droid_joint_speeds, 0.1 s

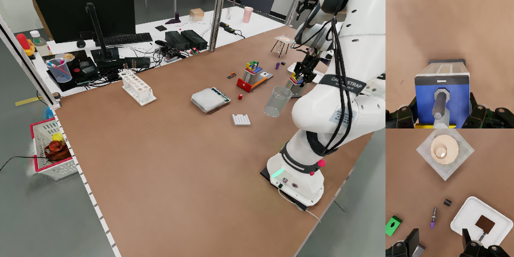R joints 28 2 -10 -112 2 113 67, 534 -347 311, 0 0 -100, -77 -64 0, 66. L joints -38 28 -28 -113 17 136 42, 269 -16 95, -2 1 -100, -89 45 2, 67. Camera 4 1103 672, 47 -47 -75, -64 -76 8

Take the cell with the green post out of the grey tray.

[0.00, 0.00, 0.00, 0.00, 0.00, 0.00, 0.00, 0.25, 0.00, 0.05, 0.02, -0.02, 0.03, 0.08, -0.02, 0.69]
